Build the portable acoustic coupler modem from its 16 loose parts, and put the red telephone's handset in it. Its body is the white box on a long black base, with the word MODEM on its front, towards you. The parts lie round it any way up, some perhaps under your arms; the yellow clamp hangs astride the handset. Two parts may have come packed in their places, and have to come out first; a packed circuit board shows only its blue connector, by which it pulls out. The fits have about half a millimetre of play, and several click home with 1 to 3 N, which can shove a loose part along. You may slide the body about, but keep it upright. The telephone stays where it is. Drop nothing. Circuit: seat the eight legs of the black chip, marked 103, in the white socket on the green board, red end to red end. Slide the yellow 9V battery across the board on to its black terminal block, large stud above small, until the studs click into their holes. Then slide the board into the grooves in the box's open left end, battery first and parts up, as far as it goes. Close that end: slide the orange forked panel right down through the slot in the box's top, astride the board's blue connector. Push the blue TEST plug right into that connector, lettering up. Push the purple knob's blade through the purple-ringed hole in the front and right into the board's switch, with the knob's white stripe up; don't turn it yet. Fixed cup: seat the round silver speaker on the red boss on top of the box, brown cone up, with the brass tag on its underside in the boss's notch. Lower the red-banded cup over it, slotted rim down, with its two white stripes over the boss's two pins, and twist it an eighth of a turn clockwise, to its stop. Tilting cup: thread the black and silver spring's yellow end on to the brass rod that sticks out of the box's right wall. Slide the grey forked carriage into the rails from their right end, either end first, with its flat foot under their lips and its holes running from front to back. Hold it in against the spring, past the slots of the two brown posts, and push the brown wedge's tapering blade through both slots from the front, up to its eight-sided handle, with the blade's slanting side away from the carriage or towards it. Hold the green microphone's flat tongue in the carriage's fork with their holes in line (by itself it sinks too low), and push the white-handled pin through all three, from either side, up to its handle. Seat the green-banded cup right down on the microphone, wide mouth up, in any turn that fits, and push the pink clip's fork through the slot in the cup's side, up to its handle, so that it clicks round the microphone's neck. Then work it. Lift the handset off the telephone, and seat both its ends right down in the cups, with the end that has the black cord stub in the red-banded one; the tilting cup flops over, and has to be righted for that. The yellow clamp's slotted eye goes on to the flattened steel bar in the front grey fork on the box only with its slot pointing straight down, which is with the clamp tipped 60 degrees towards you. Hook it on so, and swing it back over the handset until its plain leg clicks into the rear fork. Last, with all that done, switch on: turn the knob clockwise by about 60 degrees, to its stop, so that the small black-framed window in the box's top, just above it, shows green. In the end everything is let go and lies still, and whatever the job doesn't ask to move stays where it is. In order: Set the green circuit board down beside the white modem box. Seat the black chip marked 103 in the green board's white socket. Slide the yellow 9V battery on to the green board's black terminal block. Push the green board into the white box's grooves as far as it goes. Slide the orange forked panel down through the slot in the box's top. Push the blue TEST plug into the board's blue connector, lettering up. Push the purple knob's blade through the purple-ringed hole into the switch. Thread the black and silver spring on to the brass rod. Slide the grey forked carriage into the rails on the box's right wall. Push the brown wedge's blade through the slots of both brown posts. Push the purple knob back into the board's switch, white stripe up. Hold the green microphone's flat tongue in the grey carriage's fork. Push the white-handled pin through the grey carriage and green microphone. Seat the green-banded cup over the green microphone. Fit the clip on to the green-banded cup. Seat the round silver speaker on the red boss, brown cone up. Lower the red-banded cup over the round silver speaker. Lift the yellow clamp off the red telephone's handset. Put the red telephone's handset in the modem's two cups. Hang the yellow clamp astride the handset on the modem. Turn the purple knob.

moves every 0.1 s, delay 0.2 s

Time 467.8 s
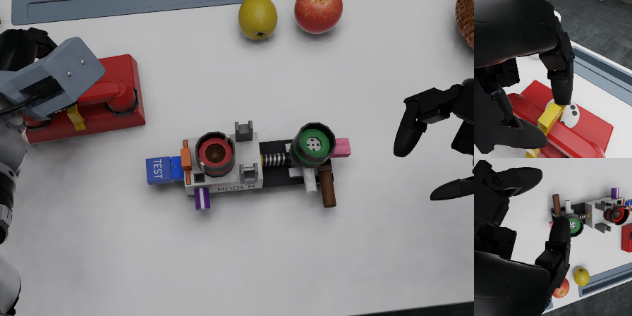C571 R540642298439568459453511587045e585612251 L445670339544589507521498402035e440625271

L501503499
L500502499
hold
hold
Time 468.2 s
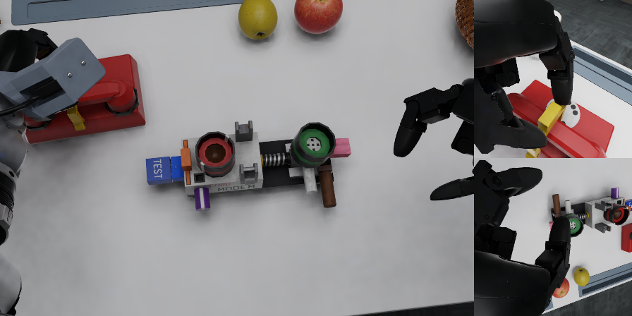C571 R540642298439568459453511587045e585612251 L445670339544589507521497402035e440626271

L500500500500500500476
L500500500500500500476
L500500500500500500481
L500500500500500500488
